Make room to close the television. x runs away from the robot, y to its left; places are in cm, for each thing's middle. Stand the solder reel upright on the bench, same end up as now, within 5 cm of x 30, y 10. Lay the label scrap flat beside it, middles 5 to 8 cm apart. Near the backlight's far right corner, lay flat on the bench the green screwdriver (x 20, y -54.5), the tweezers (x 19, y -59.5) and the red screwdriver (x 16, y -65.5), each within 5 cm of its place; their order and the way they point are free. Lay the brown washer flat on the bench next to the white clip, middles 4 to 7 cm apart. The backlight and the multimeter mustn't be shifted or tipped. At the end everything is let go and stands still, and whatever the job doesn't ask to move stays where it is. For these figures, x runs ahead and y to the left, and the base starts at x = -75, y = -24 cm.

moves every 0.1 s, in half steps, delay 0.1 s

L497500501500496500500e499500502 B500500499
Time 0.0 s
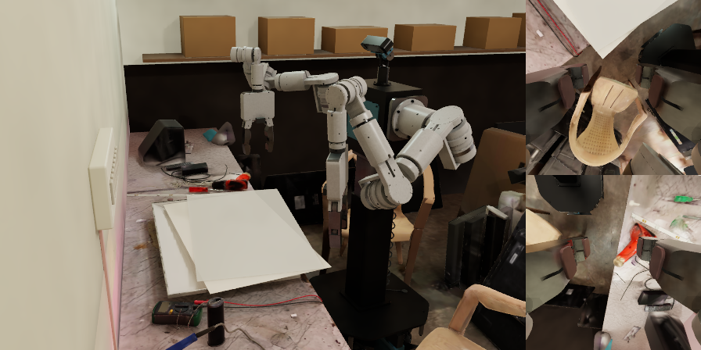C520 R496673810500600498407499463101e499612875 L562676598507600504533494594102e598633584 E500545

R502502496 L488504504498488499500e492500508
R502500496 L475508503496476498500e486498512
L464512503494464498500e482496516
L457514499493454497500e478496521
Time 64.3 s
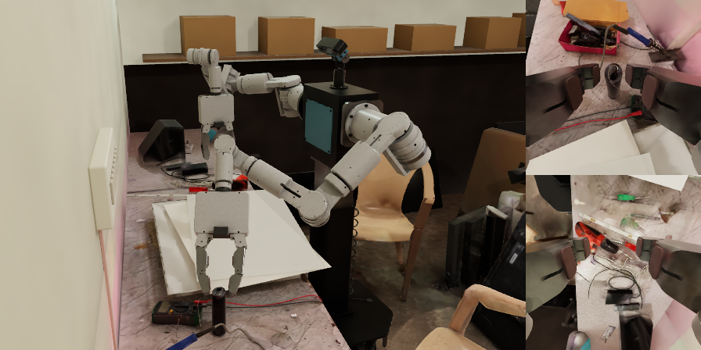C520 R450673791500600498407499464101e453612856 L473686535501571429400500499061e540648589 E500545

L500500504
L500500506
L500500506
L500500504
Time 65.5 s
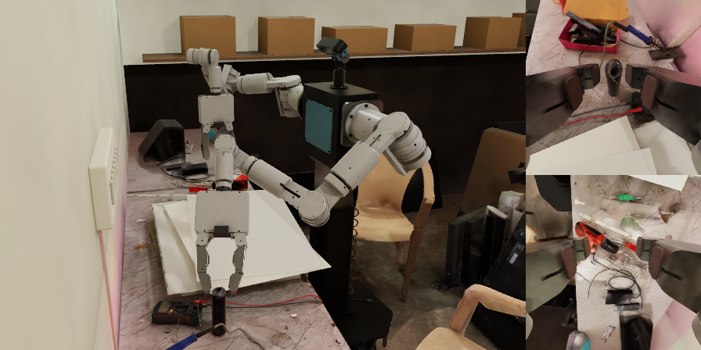C520 R450673791500600498407499464101e453612856 L473686537501571429400500499060e539649591 E500545

hold
hold
hold
hold
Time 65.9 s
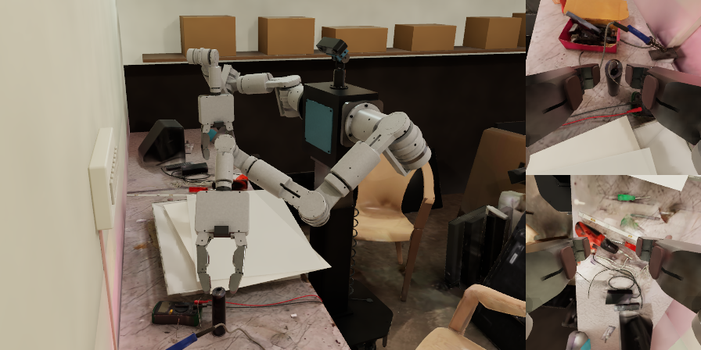C520 R450673791500600498407499464101e453612856 L473686537501571429400500499061e539649591 E500545

hold
hold
hold
hold
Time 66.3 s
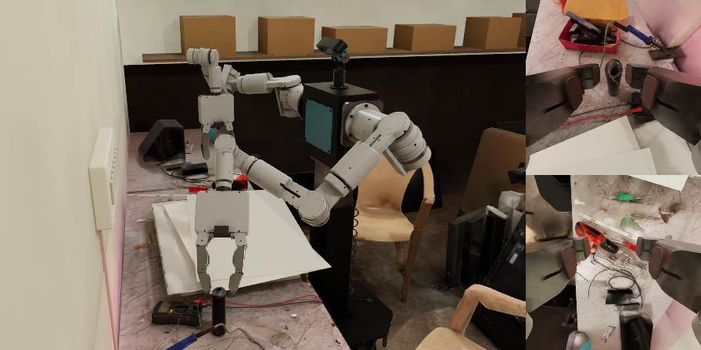C520 R450673791500600498407499464101e453612856 L473686537501571429400500499060e539649591 E500545

hold
L500500500500500500505
hold
hold
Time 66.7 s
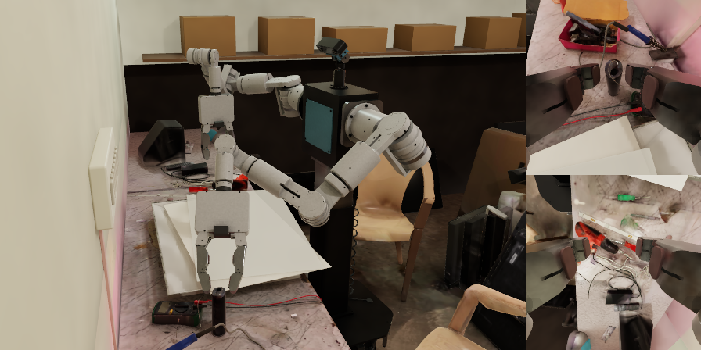C520 R450673791500600498407499464101e453612856 L473686537501571429400500499061e539649591 E500545

hold
L500500500500500500505
hold
hold
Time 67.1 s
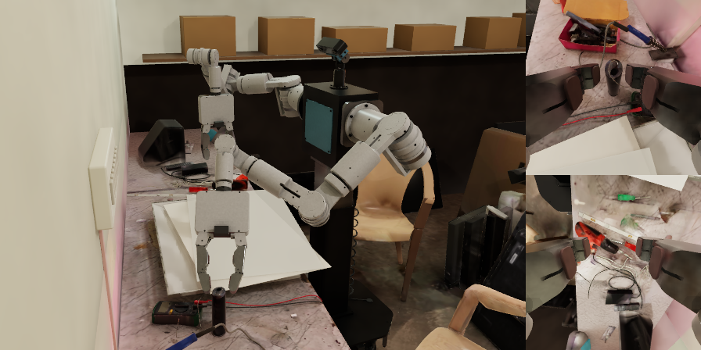C520 R450673791500600498407499464101e453612856 L473686537501571429400500499060e539649591 E500545

hold
hold
hold
hold
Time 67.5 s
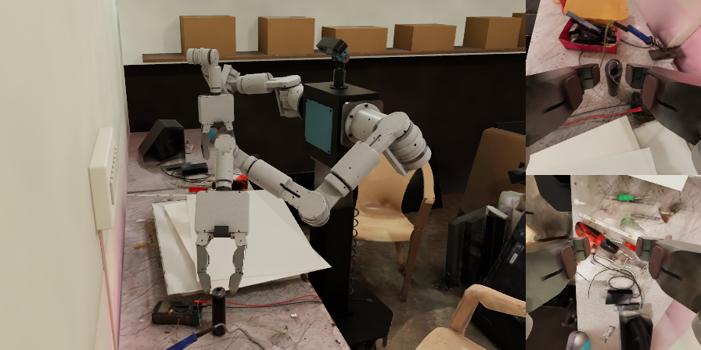C520 R450673791500600498407499464101e453612856 L473686537501571429400500499062e539649591 E500545

hold
hold
hold
hold
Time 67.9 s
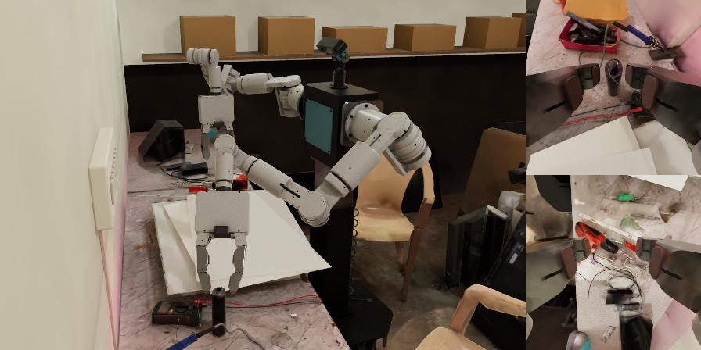C520 R450673791500600498407499464101e453612856 L473686537501571429400500499060e539649591 E500545

hold
L500500500500500500505
hold
hold
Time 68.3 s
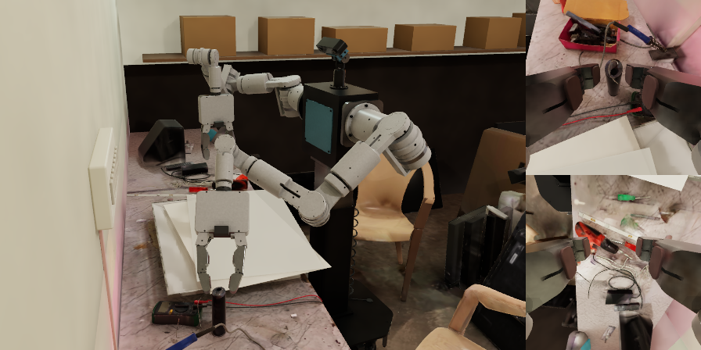C520 R450673791500600498407499464101e453612856 L473686537501571429400500499059e539649591 E500545

hold
L500498500500500500505
hold
hold
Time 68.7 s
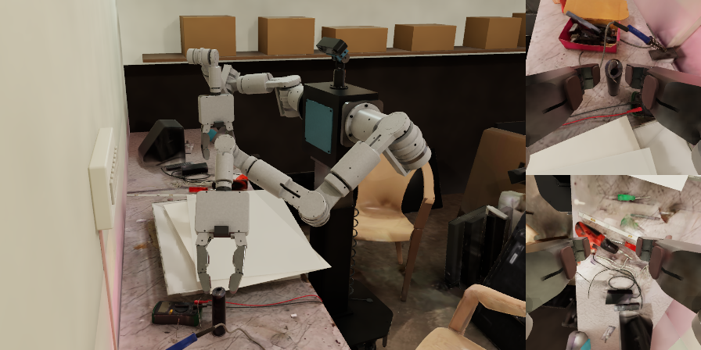C520 R450673791500600498407499464101e453612856 L473686537501571429400500499059e539649591 E500545

hold
hold
hold
hold
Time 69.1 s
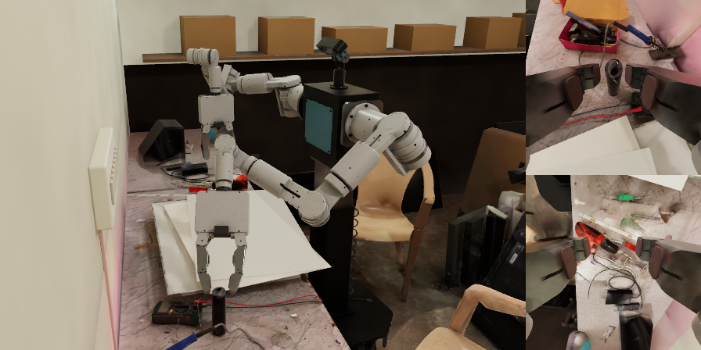C520 R450673791500600498407499464101e453612856 L473686537501571429400500499060e539649591 E500545

hold
hold
hold
hold
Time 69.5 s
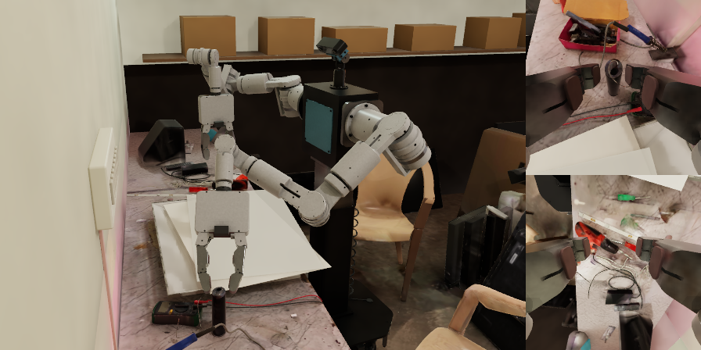C520 R450673791500600498407499464101e453612856 L473686537501571429400500499058e539649591 E500545

hold
hold
hold
hold
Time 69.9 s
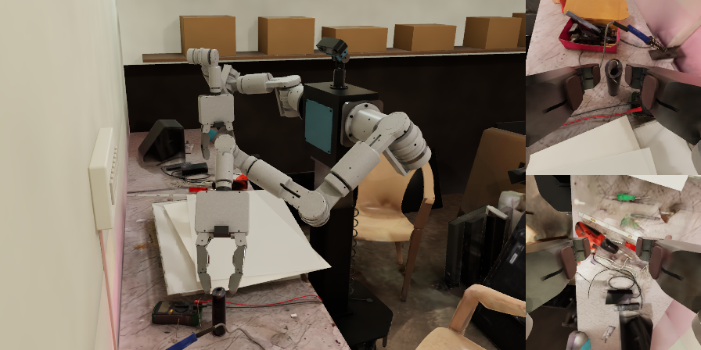C520 R450673791500600498407499464101e453612856 L473686537501571429400500499058e539649591 E500545

hold
hold
hold
hold
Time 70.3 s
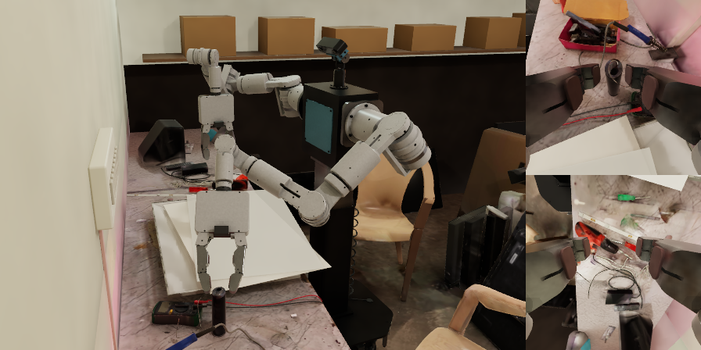C520 R450673791500600498407499464101e453612856 L473686537501571429400500499058e539649591 E500545

L499500502
L500500504
L500500504
L498500504
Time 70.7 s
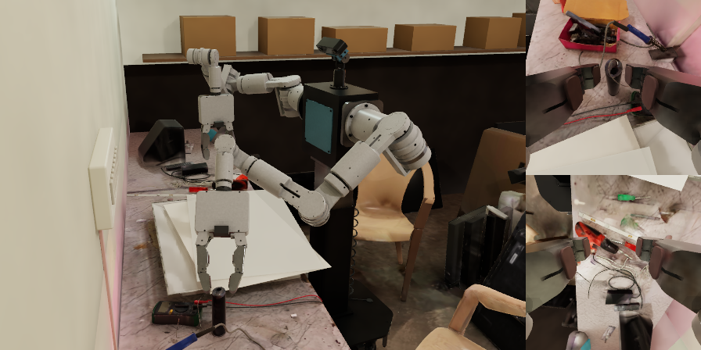C520 R450673791500600498407499464101e453612856 L473686538501571429400500499060e539649591 E500545

L498500506
L498500506
L498500504
hold
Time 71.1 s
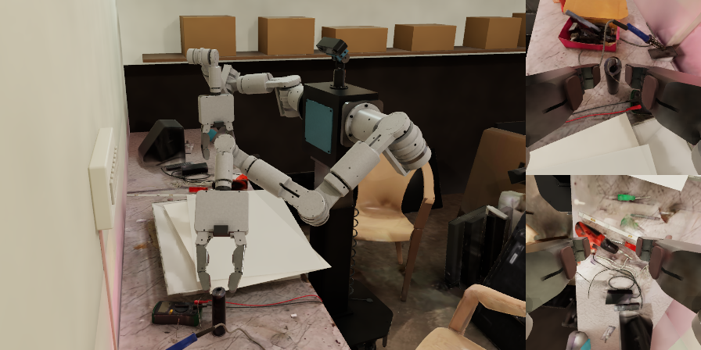C520 R450673791500600498407499464101e453612856 L473687539501571429400500499058e539649592 E500545

hold
hold
hold
hold
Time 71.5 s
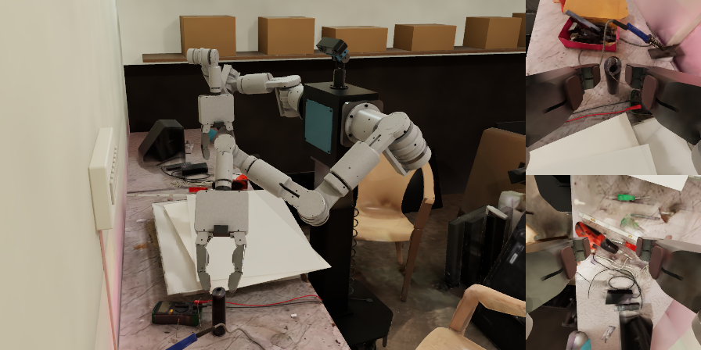C520 R450673791500600498407499464101e453612856 L473687539501571429400500499059e539649592 E500545

hold
hold
hold
hold
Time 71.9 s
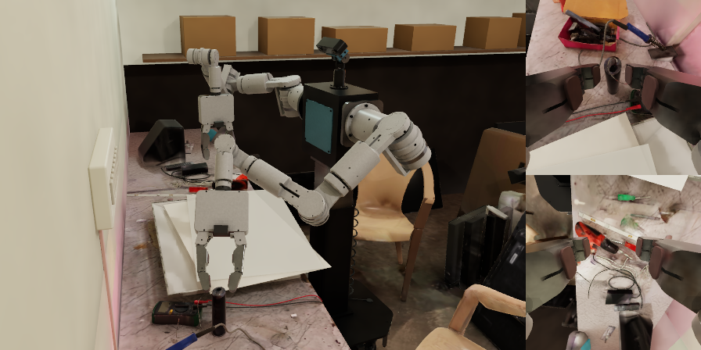C520 R450673791500600498407499464101e453612856 L473687539501571429400500499058e539649592 E500545

L500500500500500500479
L500500500500500500479
hold
hold
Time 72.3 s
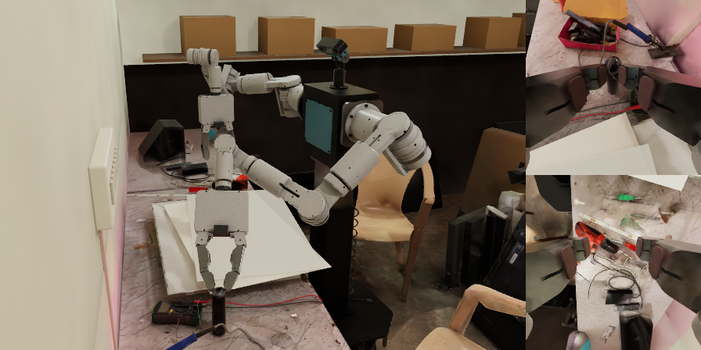C520 R450673791500600498407499464101e453612856 L473687539501571429400500499034e539649592 E500545

hold
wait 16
L500498500500500500530
L500498500500500500530
L500500500500500500509
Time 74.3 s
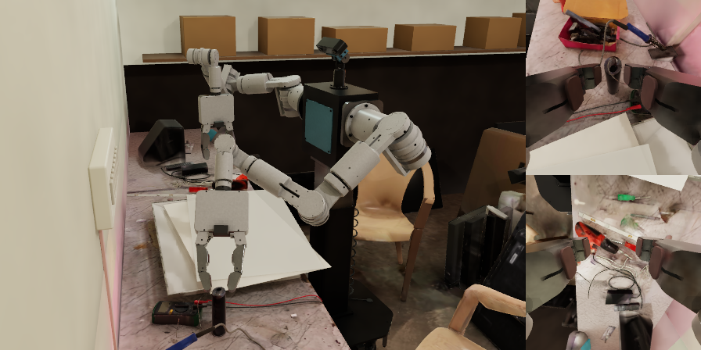C520 R450673791500600498407499464101e453612856 L473687539501571429400500499060e539649592 E500545

hold
hold
hold
hold
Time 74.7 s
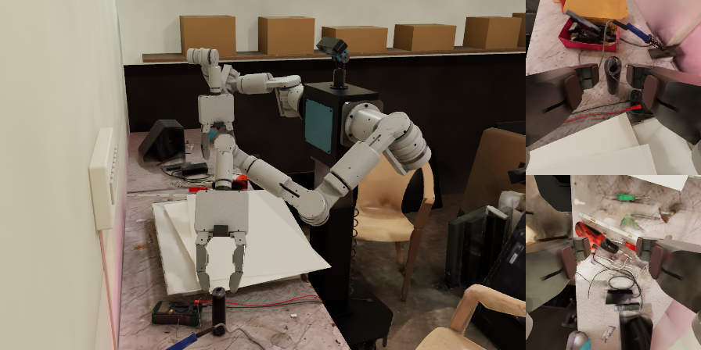C520 R450673791500600498407499464101e453612856 L473687539501571429400500499065e539649592 E500545

hold
hold
hold
hold
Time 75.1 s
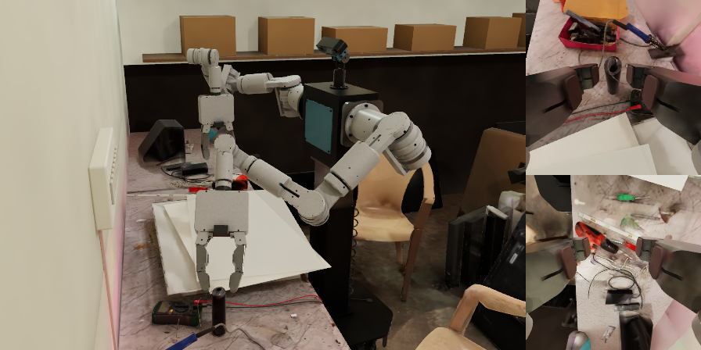C520 R450673791500600498407499464101e453612856 L473687539501571429400500499065e539649592 E500545

hold
hold
hold
hold
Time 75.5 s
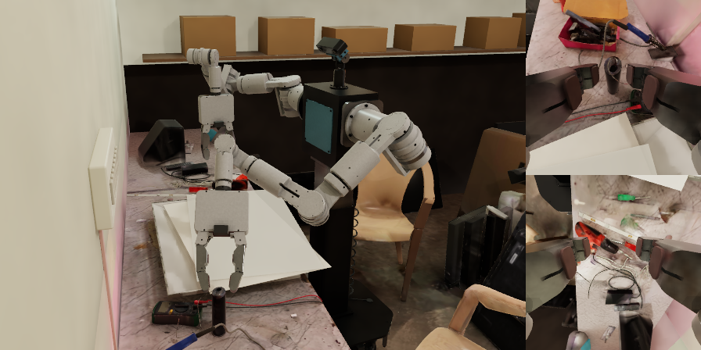C520 R450673791500600498407499464101e453612856 L473687539501571429400500499065e539649592 E500545

hold
hold
hold
hold
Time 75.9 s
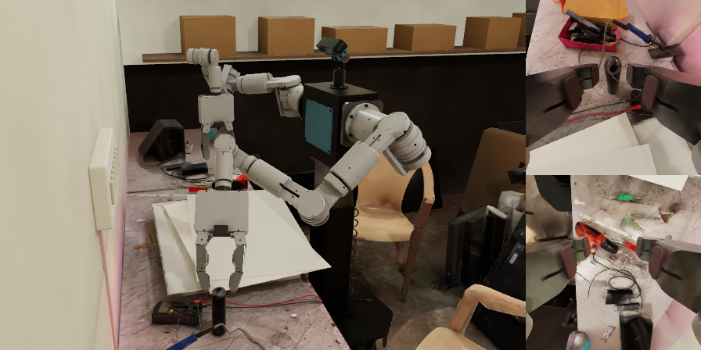C520 R450673791500600498407499464101e453612856 L473687539501571429400500499064e539649592 E500545

hold
hold
hold
hold
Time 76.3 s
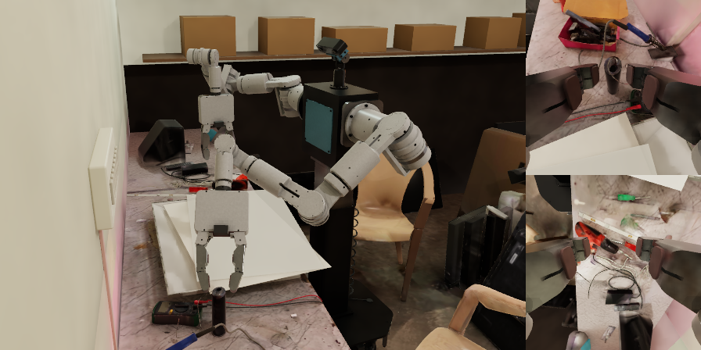C520 R450673791500600498407499464101e453612856 L473687539501571429400500499065e539649592 E500545

hold
hold
hold
hold
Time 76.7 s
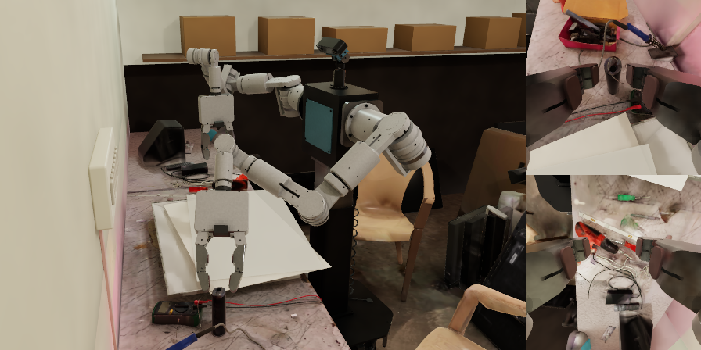C520 R450673791500600498407499464101e453612856 L473687539501571429400500499065e539649592 E500545

hold
hold
hold
hold
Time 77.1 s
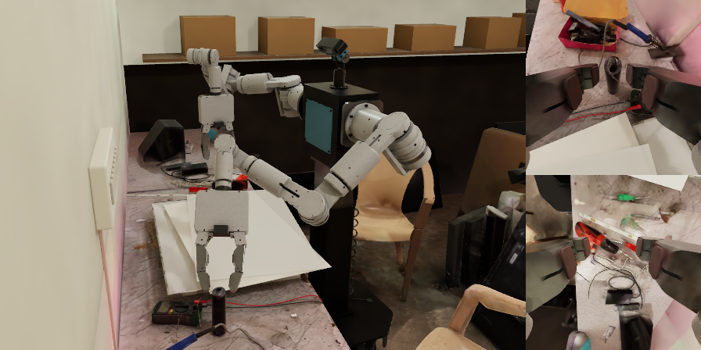C520 R450673791500600498407499464101e453612856 L473687539501571429400500499063e539649592 E500545

hold
hold
hold
hold
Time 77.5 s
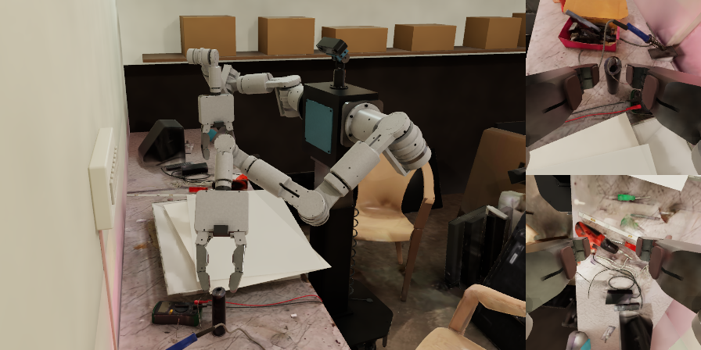C520 R450673791500600498407499464101e453612856 L473687539501571429400500499062e539649592 E500545

hold
hold
hold
hold
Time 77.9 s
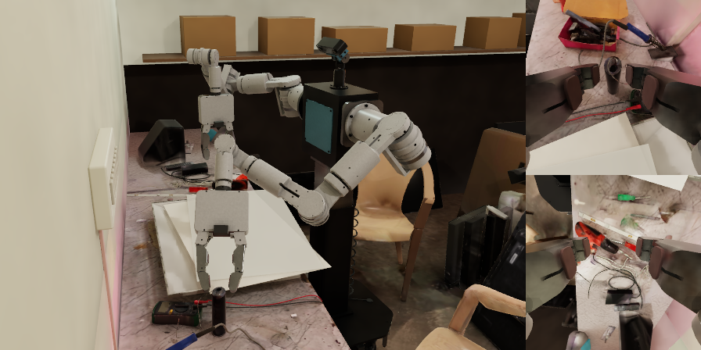C520 R450673791500600498407499464101e453612856 L473687539501571429400500499062e539649592 E500545

hold
hold
hold
hold
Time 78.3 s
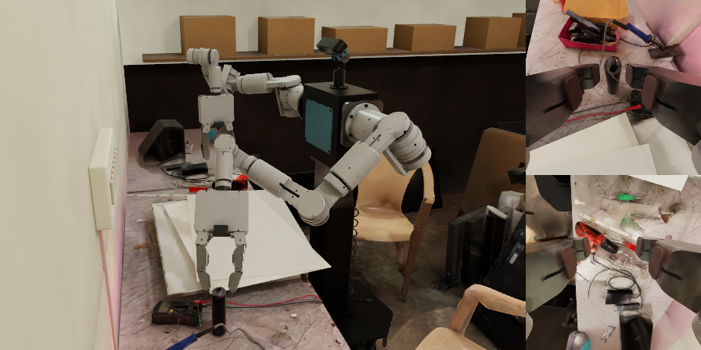C520 R450673791500600498407499464101e453612856 L473687539501571429400500499062e539649592 E500545

hold
hold
hold
L501502492
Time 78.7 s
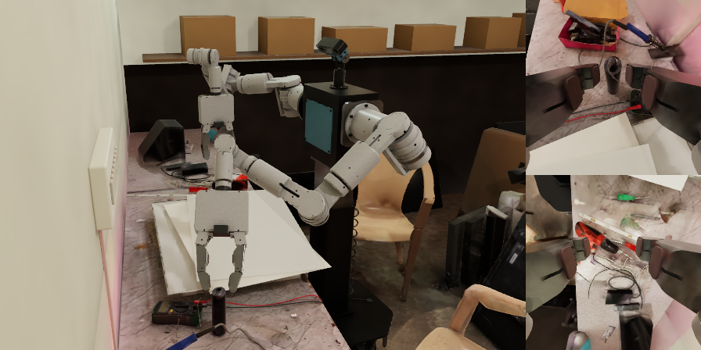C520 R450673791500600498407499464101e453612856 L473687539501571429400500499062e539649592 E500545

L502504486
L500504485
L501502487
L500502489
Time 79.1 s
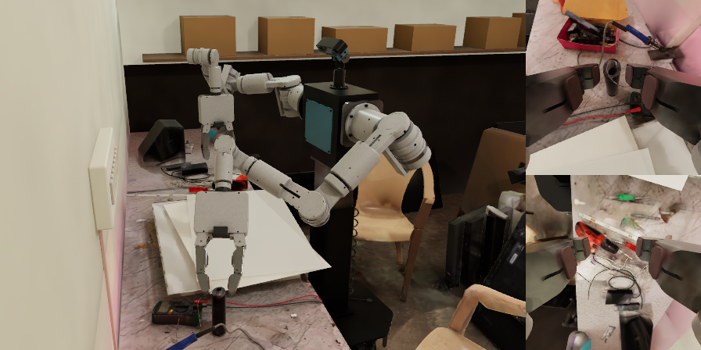C520 R450673791500600498407499464101e454612856 L472687537501570429400500499062e539649591 E500545

L499506491
L501508492
L501508492
L500506494
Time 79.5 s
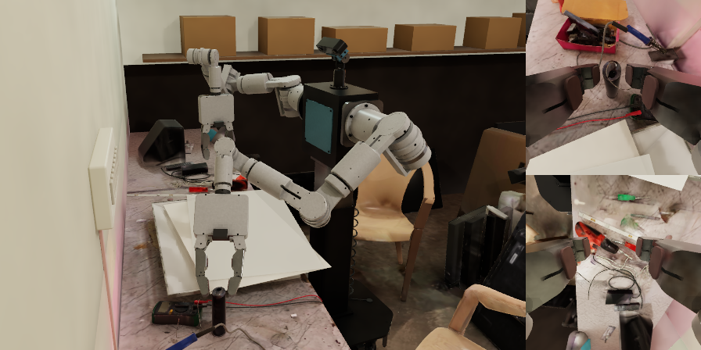C520 R450673791500600498407499464101e454612856 L472688535500570429400499499062e540649590 E500545

L502506496
L502506496
L500504496
hold
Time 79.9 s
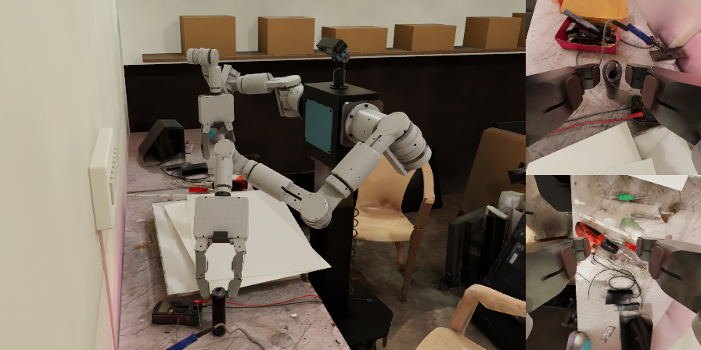C520 R450673791500600498407499464101e454612856 L472689534501570429400500499062e541650589 E500545

L500504500
L500506500
L501504498
L501504498
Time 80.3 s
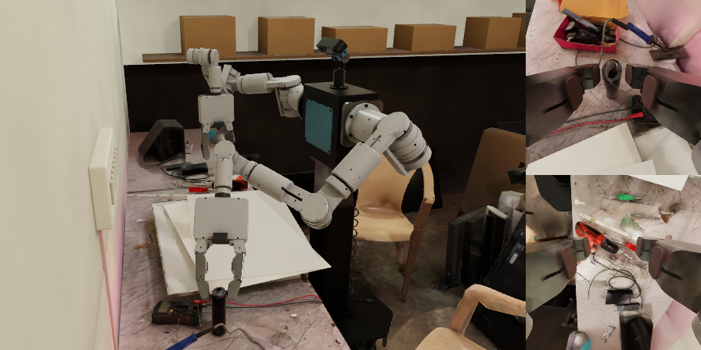C520 R450673791500600498407499464101e454612856 L472690534501571429400500499063e541650589 E500545

L500504500
L500504500
L500504500
L500506500
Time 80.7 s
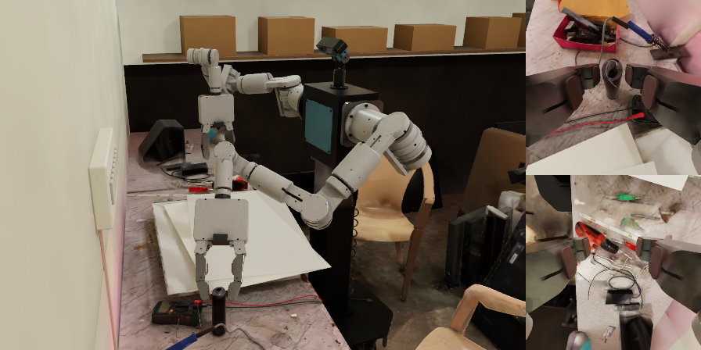C520 R450673791500600498407499464101e454612856 L472691533501571429400500499063e541651589 E500545

L500506500
L501504498
L501504498
hold
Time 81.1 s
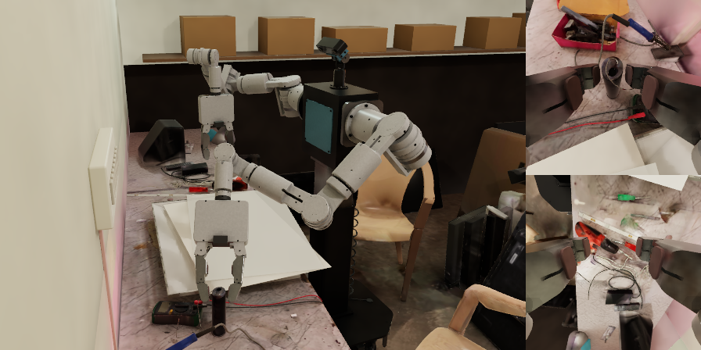C520 R450673791500600498407499464101e454612856 L472692533501571429400500499061e541651589 E500545

hold
hold
hold
hold
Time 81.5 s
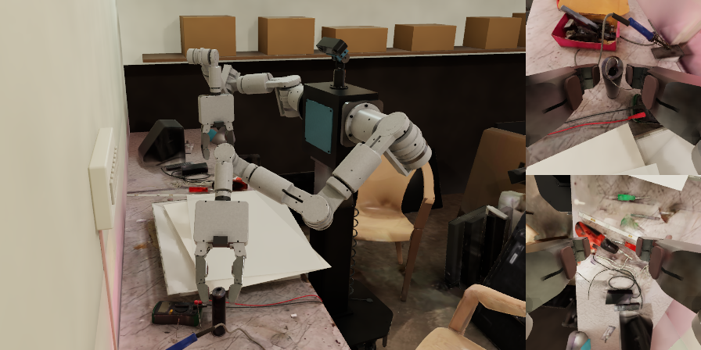C520 R450673791500600498407499464101e454612856 L472692533501571429400500499064e542651589 E500545

hold
hold
hold
hold
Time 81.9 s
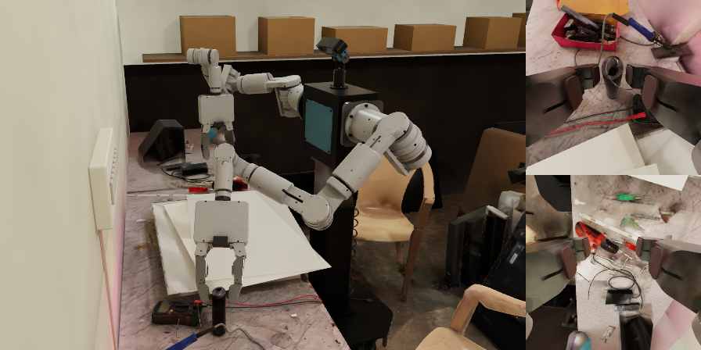C520 R450673791500600498407499464101e454612856 L472692533501571429400500499064e542651589 E500545

hold
hold
hold
hold
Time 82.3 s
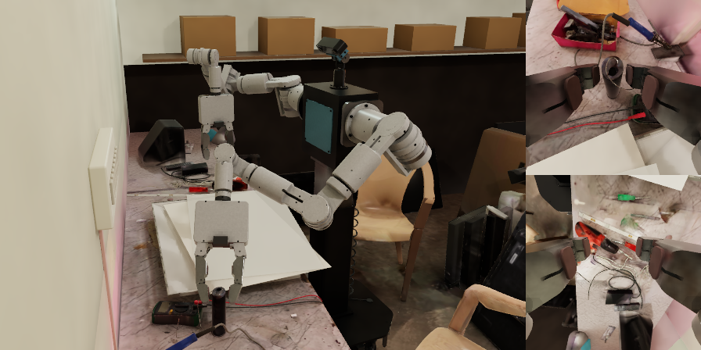C520 R450673791500600498407499464101e454612856 L472692533501571429400500499064e542651589 E500545

hold
hold
hold
hold
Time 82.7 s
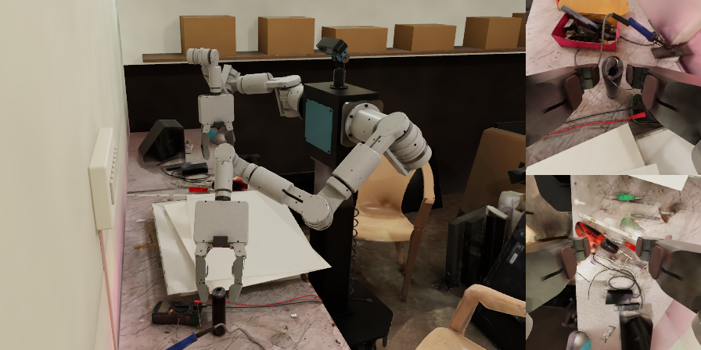C520 R450673791500600498407499464101e454612856 L472692533501571429400500499065e542651589 E500545

hold
hold
hold
hold
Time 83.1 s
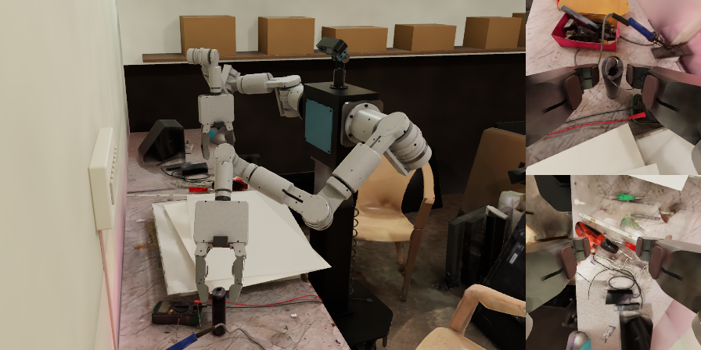C520 R450673791500600498407499464101e454612856 L472692533501571429400500499065e542651589 E500545

hold
hold
hold
hold
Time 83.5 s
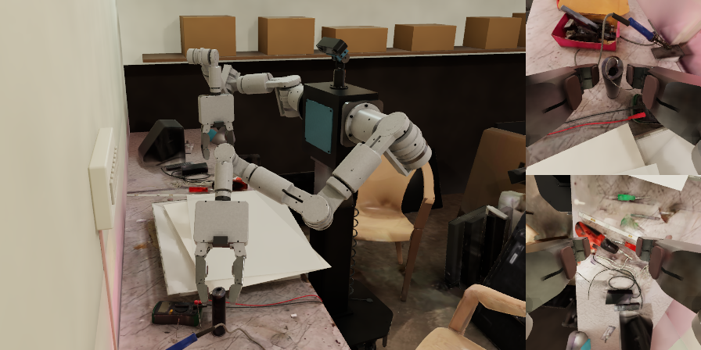C520 R450673791500600498407499464101e454612856 L472692533501571429400500499065e542651589 E500545

hold
hold
hold
hold
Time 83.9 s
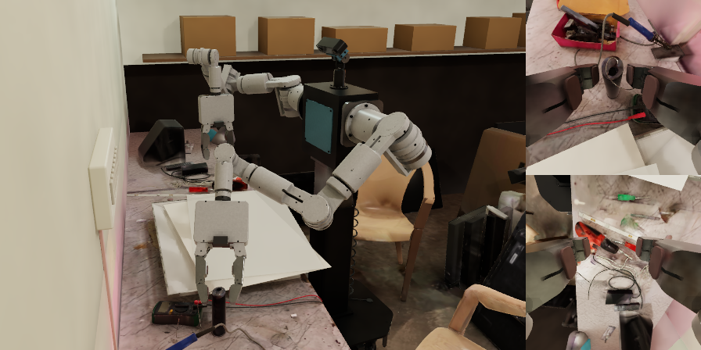C520 R450673791500600498407499464101e454612856 L472692533501571429400500499065e542651589 E500545

hold
hold
hold
hold
